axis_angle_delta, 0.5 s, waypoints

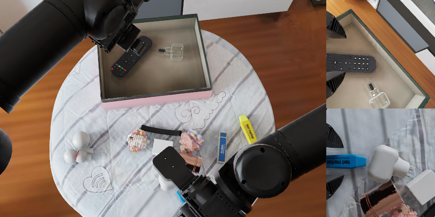R 209 -52 18, 7 5 -100, 54 -84 0, 45. L 629 42 96, 42 -9 -90, -67 -70 -24, 58. Camera 157 28 754, 38 -7 -92, -17 -99 0

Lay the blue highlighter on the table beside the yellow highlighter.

right position: 0.1 0.0 -0.6; rotation: 0.46 -0.23 -0.86 0.3; gripper: 0.0
left position: 0.0 0.0 0.0; rotation: 0.09 0.98 0.15 0.1; gripper: 5.8
